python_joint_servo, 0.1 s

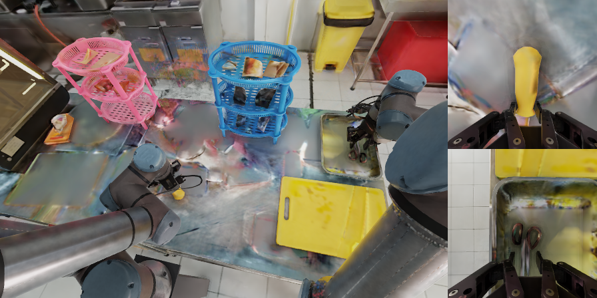R joints 73 -62 101 -128 -90 -15, 613 -352 25, 0 0 -100, 2 100 0, 44. L joints 64 -96 152 -150 -71 -75, 362 371 19, 22 26 -94, -77 64 0, 42. Camera 75 -4 752, 51 20 -83, 21 -97 -11
right.servo_j([1.277, -1.085, 1.768, -2.240, -1.571, -0.267])
right.gripper.move(0.044)
left.servo_j([1.109, -1.681, 2.651, -2.617, -1.237, -1.312])
left.gripper.move(0.042)

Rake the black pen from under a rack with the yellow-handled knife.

right.servo_j([1.275, -1.118, 1.749, -2.189, -1.571, -0.269])
left.servo_j([1.127, -1.773, 2.628, -2.510, -1.240, -1.284])
left.gripper.move(0.002)
